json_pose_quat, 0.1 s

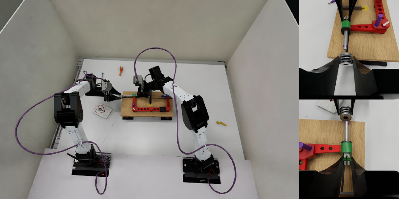R 391 74 103, -8 86 -50, 100 9 0, 16. L 378 190 104, 11 -96 -24, -99 -10 -5, 28. Camera -108 -23 984, 47 2 -88, 5 -100 0
{"right": {"position": [0.391, 0.074, 0.103], "rotation": [0.370, -0.586, -0.638, -0.337], "gripper": 0.016}, "left": {"position": [0.378, 0.190, 0.104], "rotation": [0.398, 0.575, -0.540, 0.469], "gripper": 0.028}}

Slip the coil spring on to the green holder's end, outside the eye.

{"right": {"position": [0.392, 0.074, 0.103], "rotation": [0.370, -0.585, -0.638, -0.336], "gripper": 0.004}, "left": {"position": [0.379, 0.186, 0.106], "rotation": [0.398, 0.578, -0.540, 0.465], "gripper": 0.015}}
